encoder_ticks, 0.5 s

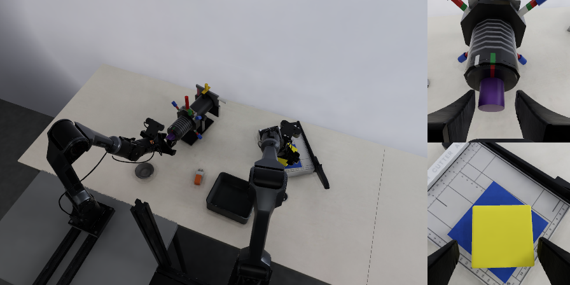R joints 13 117 -82 -26 39 50, 472 -279 97, 43 -20 -88, -38 -92 2, 89. L joints -24 95 -30 -18 -26 10, 364 160 106, 78 -22 -59, -26 -96 1, 45. Camera -275 -278 1154, 54 21 -82, 36 -93 0
2191,3382,1114,1755,2494,2611,89,1780,3132,1706,1841,1754,2167,45

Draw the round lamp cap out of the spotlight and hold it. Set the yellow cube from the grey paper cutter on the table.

2175,3419,1101,1742,2453,2623,88,1784,3157,1692,1857,1742,2153,44
